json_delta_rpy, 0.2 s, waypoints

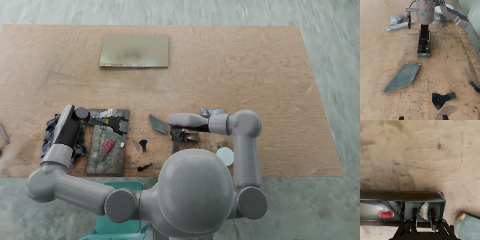R 369 29 34, 0 -1 -100, 7 100 -1, 23. L 392 328 160, 0 -70 -71, -100 1 0, 69. Camera 55 36 1179, 34 -2 -94, -2 -100 2

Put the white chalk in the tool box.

{"right": {"position": {"x": 0.5, "y": -0.1, "z": 0.0}, "rotation": {"roll": 0.0, "pitch": 0.0, "yaw": -0.3}, "grip": 0.43}, "left": {"position": {"x": -0.3, "y": -0.3, "z": 0.0}, "rotation": {"roll": 0.0, "pitch": 0.0, "yaw": -0.1}}}
